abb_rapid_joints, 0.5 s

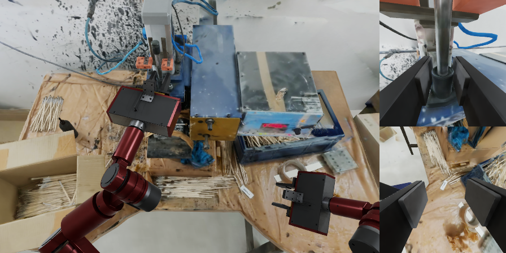R joints 145 -107 77 95 24 -116 140, 453 -205 213, 36 52 -78, 93 -26 26, 49. L joints -141 -101 140 -87 25 60 -48, 666 143 485, 97 -25 -5, -25 -97 0, 24. Camera 232 49 983, 51 3 -86, 3 -100 -1
T_ROB_R: MoveAbsJ [144.8,-107.5,76.9,95.2,23.8,-115.5,140.1], vmax, fine, tool0;
T_ROB_R: g_MoveTo 49.1;
T_ROB_L: MoveAbsJ [-140.6,-100.5,140.1,-87.1,25.5,60.5,-48.5], vmax, fine, tool0;
T_ROB_L: g_MoveTo 24.3;

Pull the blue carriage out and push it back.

T_ROB_R: g_MoveTo 49.0;
T_ROB_L: MoveAbsJ [-146.6,-102.5,135.6,-69.5,24.3,47.8,-50.6], vmax, fine, tool0;
T_ROB_L: g_MoveTo 21.2;
